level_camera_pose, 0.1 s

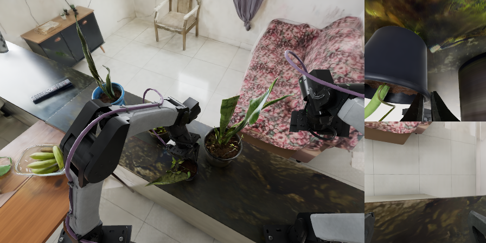R 437 492 333, 53 82 23, 81 -41 -41, 89. L 42 623 285, 38 87 -30, 61 1 79, 6. Camera 692, 0 80 59, 100 0 0
R609623333553582523581459459089 L511656321538587470561501579006

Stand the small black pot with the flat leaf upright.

R609623333553582523581459459090 L508660317535586463559510580000
